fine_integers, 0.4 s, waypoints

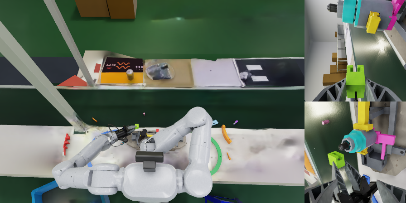R 315 91 172, 57 34 -74, -81 11 -58, 45. L 409 136 120, 55 -82 -18, -15 12 -98, 20. Camera -124 -32 1317, 53 4 -85, 3 -100 -2
31464,9137,17221,-17197,17087,-2326,4494,40922,13633,11987,-7038,20730,-17553,1981

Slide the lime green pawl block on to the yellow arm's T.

31456,9130,17210,-17195,17079,-2330,4546,40043,12648,11469,-6086,20750,-17521,0
